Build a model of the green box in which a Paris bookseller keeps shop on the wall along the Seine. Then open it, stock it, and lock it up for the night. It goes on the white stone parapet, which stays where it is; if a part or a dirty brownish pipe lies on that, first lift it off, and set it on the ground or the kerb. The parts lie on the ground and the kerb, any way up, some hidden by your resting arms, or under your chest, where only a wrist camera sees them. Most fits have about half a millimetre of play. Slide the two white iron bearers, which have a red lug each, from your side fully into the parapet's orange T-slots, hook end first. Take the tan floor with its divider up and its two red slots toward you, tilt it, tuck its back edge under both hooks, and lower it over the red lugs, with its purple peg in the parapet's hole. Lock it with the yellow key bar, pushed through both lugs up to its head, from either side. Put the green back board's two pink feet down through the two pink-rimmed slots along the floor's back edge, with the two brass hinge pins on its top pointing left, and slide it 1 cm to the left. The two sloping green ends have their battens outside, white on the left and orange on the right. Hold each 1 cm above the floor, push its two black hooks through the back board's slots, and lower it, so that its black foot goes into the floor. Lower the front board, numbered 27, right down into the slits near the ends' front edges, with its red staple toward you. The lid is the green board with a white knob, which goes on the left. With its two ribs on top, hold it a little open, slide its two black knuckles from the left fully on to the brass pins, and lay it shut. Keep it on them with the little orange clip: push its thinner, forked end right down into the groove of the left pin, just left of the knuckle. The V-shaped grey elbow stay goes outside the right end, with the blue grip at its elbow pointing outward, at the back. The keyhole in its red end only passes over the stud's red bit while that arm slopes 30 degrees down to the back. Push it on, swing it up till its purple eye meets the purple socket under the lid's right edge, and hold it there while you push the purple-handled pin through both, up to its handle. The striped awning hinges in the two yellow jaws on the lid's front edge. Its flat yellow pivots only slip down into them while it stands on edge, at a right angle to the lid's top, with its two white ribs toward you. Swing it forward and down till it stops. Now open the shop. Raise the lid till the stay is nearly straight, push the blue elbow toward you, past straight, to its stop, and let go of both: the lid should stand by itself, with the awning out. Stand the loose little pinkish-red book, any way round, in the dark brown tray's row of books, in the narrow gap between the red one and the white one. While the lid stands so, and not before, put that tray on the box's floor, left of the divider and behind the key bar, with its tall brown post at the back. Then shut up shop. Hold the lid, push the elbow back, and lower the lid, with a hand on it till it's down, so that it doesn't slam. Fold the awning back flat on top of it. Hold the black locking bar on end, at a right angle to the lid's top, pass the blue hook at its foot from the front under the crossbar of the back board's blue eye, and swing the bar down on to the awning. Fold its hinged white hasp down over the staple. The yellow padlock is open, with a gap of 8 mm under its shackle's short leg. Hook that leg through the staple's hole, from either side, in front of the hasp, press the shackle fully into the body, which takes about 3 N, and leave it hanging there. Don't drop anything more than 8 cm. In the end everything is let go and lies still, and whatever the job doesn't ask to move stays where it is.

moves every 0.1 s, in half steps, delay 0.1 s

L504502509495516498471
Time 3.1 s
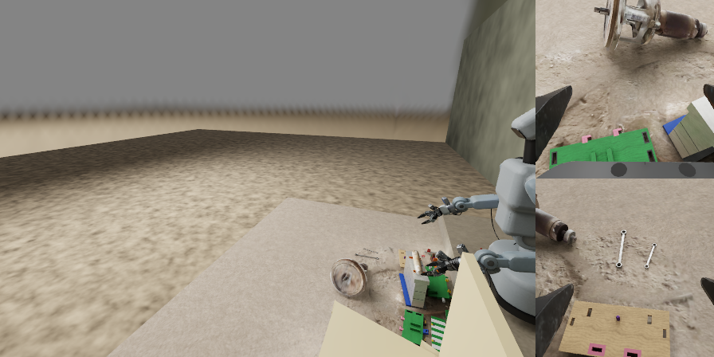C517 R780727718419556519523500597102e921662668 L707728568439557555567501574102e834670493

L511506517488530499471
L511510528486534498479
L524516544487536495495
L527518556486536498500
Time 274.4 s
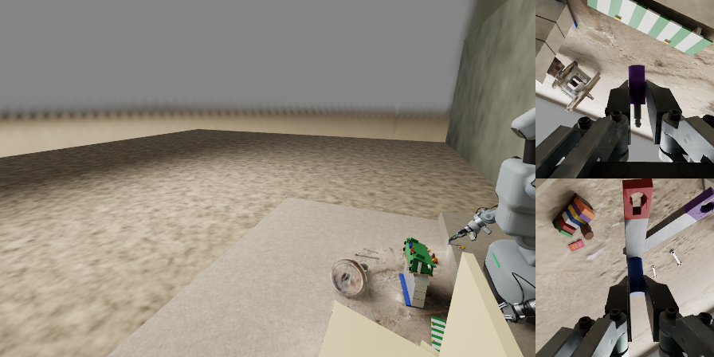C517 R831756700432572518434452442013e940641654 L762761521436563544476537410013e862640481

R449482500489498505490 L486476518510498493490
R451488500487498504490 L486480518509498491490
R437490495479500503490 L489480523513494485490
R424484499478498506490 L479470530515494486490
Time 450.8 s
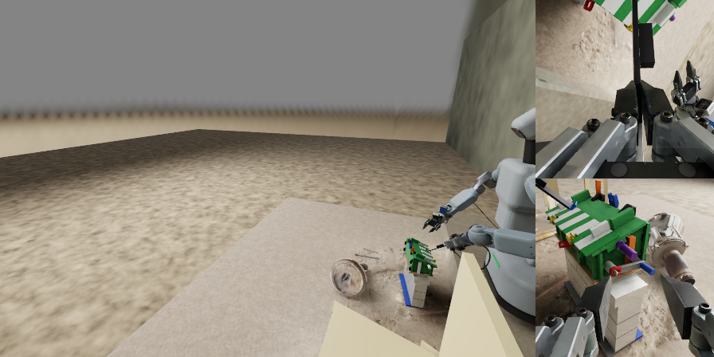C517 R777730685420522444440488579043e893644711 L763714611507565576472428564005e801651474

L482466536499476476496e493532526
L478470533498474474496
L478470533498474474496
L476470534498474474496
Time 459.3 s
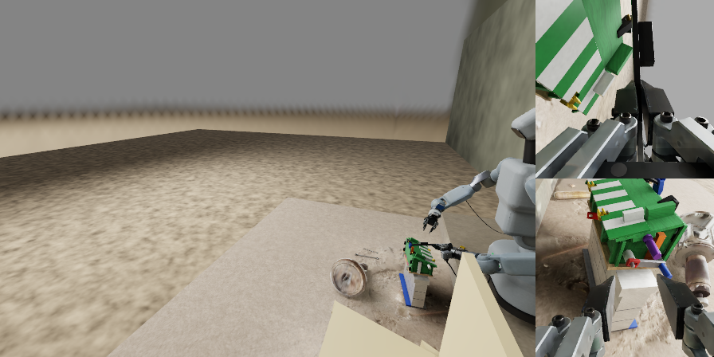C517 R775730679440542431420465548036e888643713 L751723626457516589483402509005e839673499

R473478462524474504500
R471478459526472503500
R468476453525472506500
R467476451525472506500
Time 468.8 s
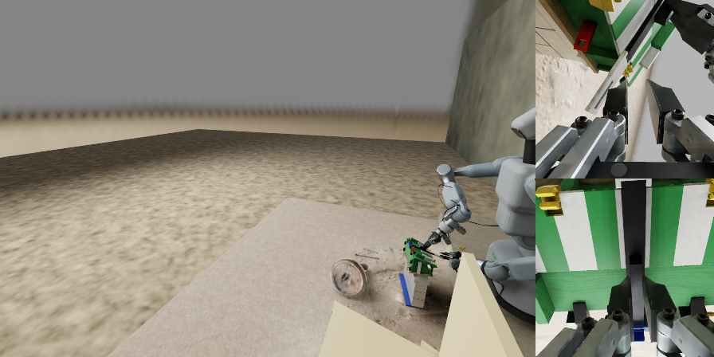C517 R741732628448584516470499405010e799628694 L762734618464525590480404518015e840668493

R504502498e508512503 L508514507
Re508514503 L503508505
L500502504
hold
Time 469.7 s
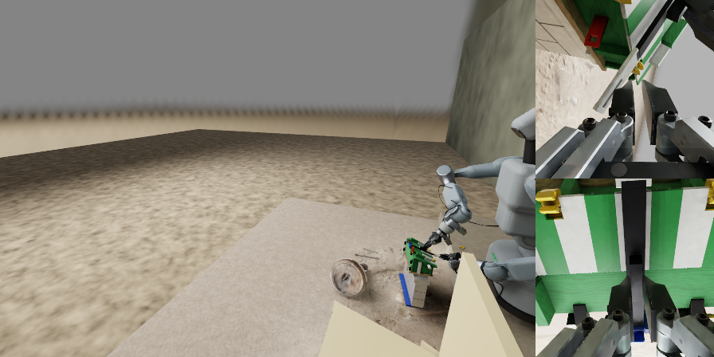C517 R741732628447583516470499405010e800630694 L763737619465527590479404521004e840669494

R506506499 L498496501
R506504499 L498496501
R508504498501500502490
R508504498
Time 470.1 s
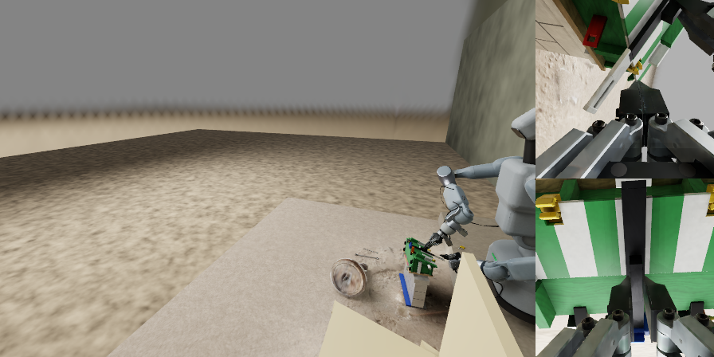C517 R742733628446582517470499405010e800631694 L763737619465527590479404521000e840669494

R506504499
R506502499
R506502499
R504502500
R504502500
R504502500
R504502500
R504502500
R500500500
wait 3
R502500499 L497504504
R504502498 L495508509
R504502498 L497508508
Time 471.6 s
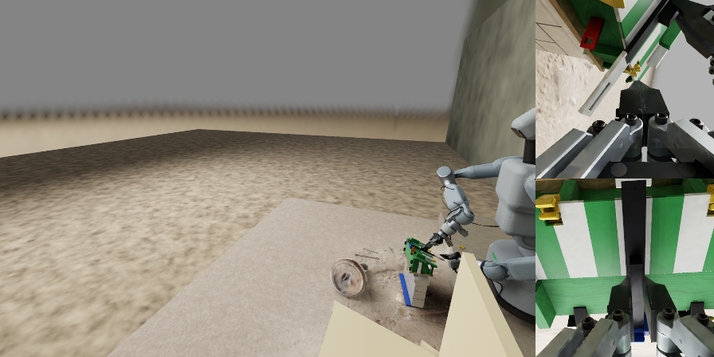C517 R742733628445582517470499405010e800631693 L762737620465527590479404520000e839669494

L499510507
L497514508
L499512507
Re508510503 L500510509
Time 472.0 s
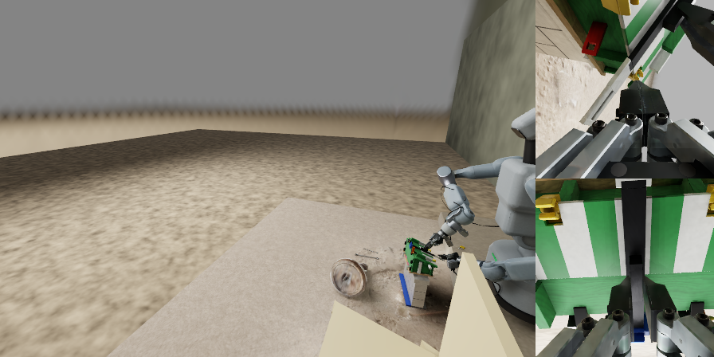C517 R742733628445582517469499405010e800631693 L761738621465527590479404520000e839671496

Re508510503 L499512512
L498510510
L500512504
L501514502
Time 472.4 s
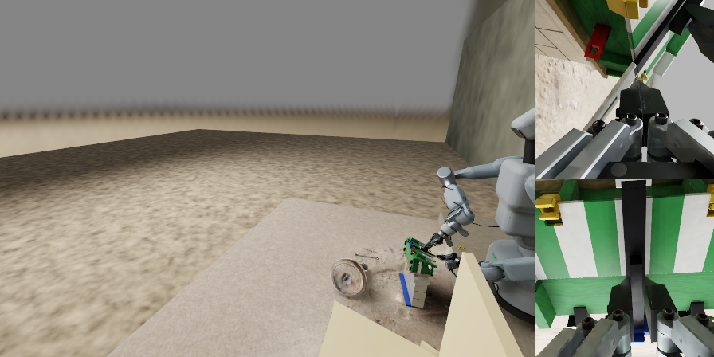C517 R742733628445582517470500405010e801632693 L760740622465527590479404520000e838672497

L502514504
L502514504
L499516503
L501516502
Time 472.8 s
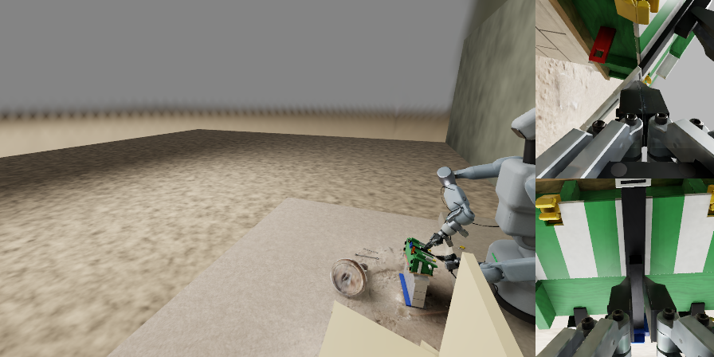C517 R742733628445582517470500405010e801632693 L760741623465526590479404520000e837673498

L498516501
L495516503
L495512503
L493510504
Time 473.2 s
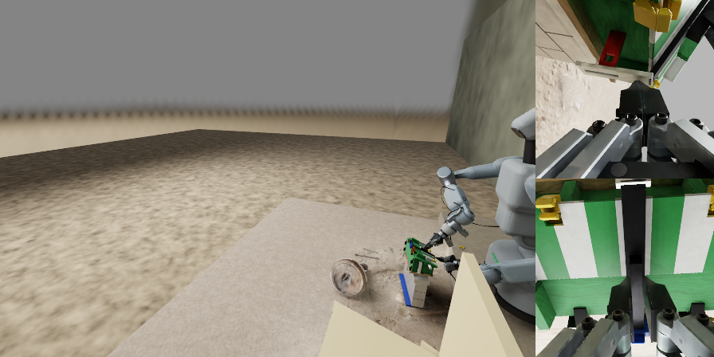C517 R742733628445582517470500405010e801632693 L759744623465527590479404520000e836674499

L491510504
L491506504
L491504504
L490504507
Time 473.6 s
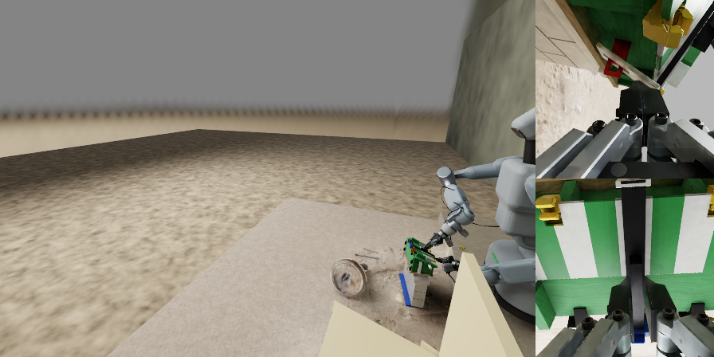C517 R742733628445582517470500405010e801632693 L758745623465527590479404521000e835675500

L492502506
L491498504
Re508510503 L487494506
Re508510503 L487494506
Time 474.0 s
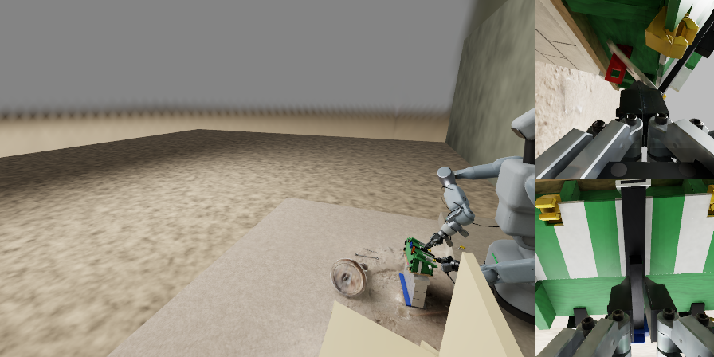C517 R742733628445582517470500405010e801632694 L756746624465528590478405521000e834676501

L488492503
L490492503
L490492503
L490492503
L490492503
L490492503
L490492503
L490492503
R502500499500500500514 L496492495
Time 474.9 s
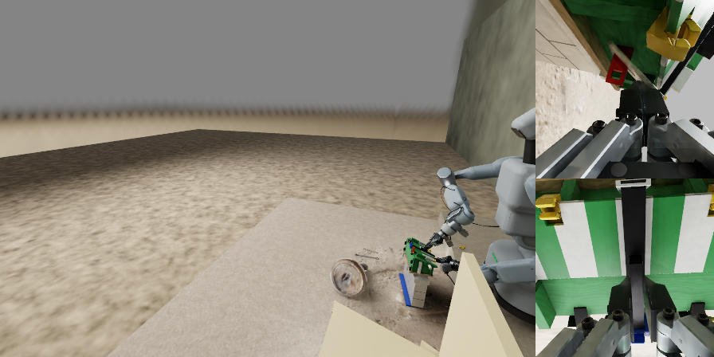C517 R742733628445582517470500405010e802633694 L756746624466528590478405521000e833676501

R502500499500500500512 L498490492
R500500500500500500510 L504490489
R490494503 L510498488
R490494503 L512500488
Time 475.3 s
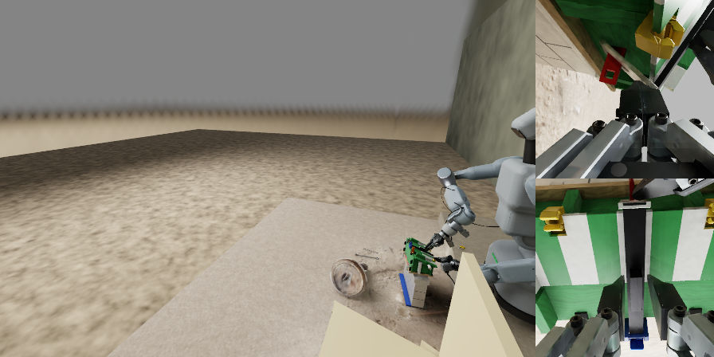C517 R744734627446583517470500405021e802634694 L756744623465527590479404520000e834675500

R488494503 L512500488
R489494505 L509500491
R489494505 L505500496
R489494505 L504500498
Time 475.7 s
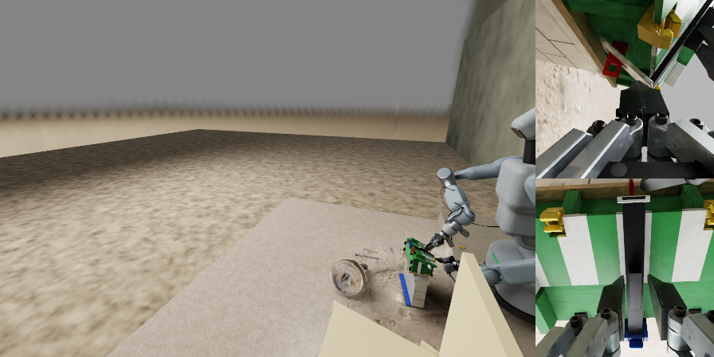C517 R744734627446583517470500405021e802634694 L757744621465527590479404520000e835674499

R488494503 L504502498
R488494503 L504504498
R489494505 L504504498
R491494504 L504504498
R490494503 L504504498
R491494504 L504504498
R491494504 L504504498
R490494503 L504504500
R491494504
R491494504
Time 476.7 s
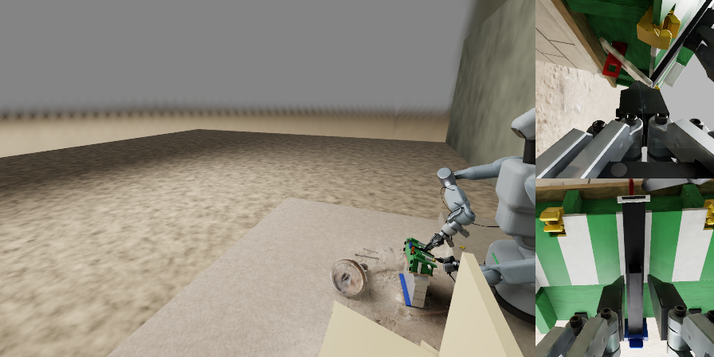C517 R744734627446583517470500405021e802633694 L757744621465527590479404520000e835674498

R490494503
R490494503
R491494504
R491494504
R490494503
R490494503
R491494504
R491496504
R490496503
R490494503
R491494504
R491494504
R490494503
R506470499499502503526 L503492474498500505500
R523446493499502503526 L508486447497502508500
R513440485493508504518 L494486429494506519500
R494448483487516502505 L479484430491508531500
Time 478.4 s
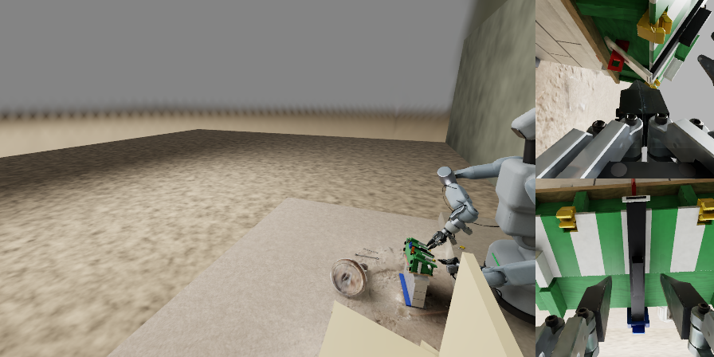C517 R747728626446583517468499405044e802632695 L759743614465527590484404522000e835671494

R485468492492512502500 L482490458494504521500
R479472493487518502500 L485492460494504519500
R477472494480528501500 L482488449492506529500
R477472498477532502500 L475486434488508535500
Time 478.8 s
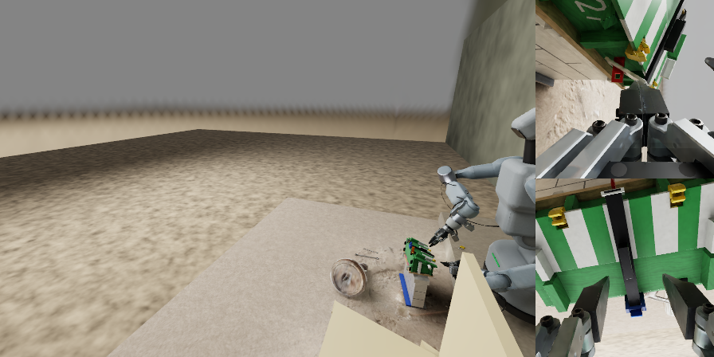C517 R746722624449585516457491410046e802632695 L756740604464524590503404527000e832666487

R487480504478534500500e514506511 L477488435487508533500
R503488512478534500500e522510518 L479486439489508532500
R508488516479532502500 L478486442490508534500
R523496520477532498500 L480488445490508534500
